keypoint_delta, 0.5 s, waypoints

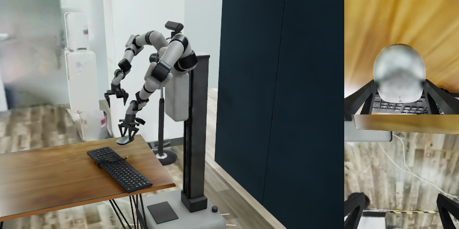R -335 637 1916, 1 100 0, -92 1 -38, 89. L -251 749 1685, -19 96 -19, 76 2 -65, 58. Base. Camera 822, 0 34 94, 100 0 0

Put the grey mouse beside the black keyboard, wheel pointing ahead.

L352495474465497503519502525 B500500500
